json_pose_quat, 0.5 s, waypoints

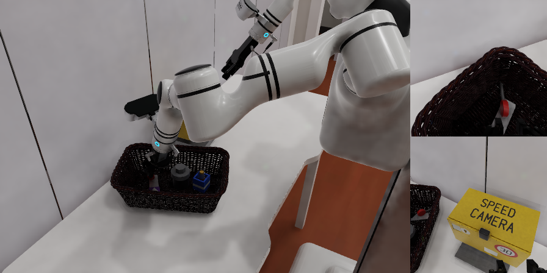R 429 -152 230, 51 31 -80, 53 -85 1, 35. L 457 199 69, 37 -15 -92, -36 -93 0, 25. Camera -50 783 731, 42 -70 -58, -86 -51 0
{"right": {"position": [0.429, -0.152, 0.230], "rotation": [0.083, -0.912, -0.263, -0.304], "gripper": 0.035}, "left": {"position": [0.457, 0.199, 0.069], "rotation": [0.040, 0.962, -0.180, 0.201], "gripper": 0.025}}

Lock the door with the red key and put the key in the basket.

{"right": {"gripper": 0.036}, "left": {"position": [0.452, 0.209, 0.146], "rotation": [0.034, 0.961, -0.181, 0.205], "gripper": 0.026}}
